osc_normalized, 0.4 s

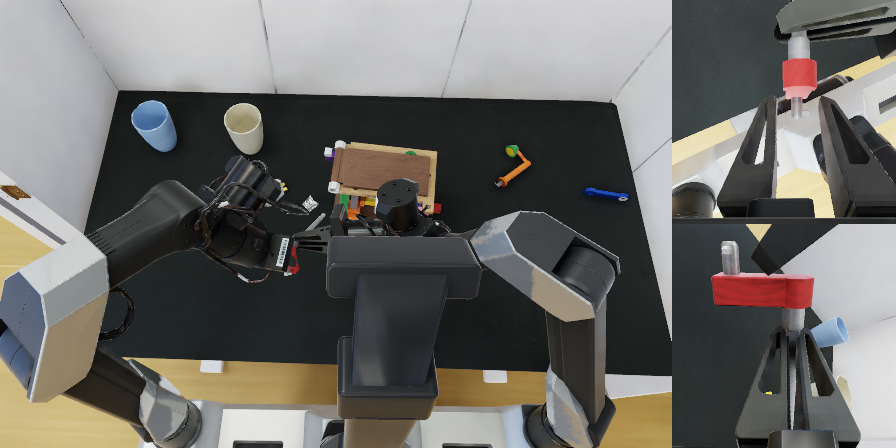R 257 110 218, 3 98 -21, 63 14 77, 8. L 214 133 240, 8 -39 -92, -25 -90 36, 29. Camera -30 40 968, 39 1 -92, 1 -100 -1

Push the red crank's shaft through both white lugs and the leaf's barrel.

[0.000, -0.001, 0.002, 0.000, 0.000, 0.000, 1.00, 0.003, -0.026, -0.062, 0.000, 0.000, 0.000, 0.37]
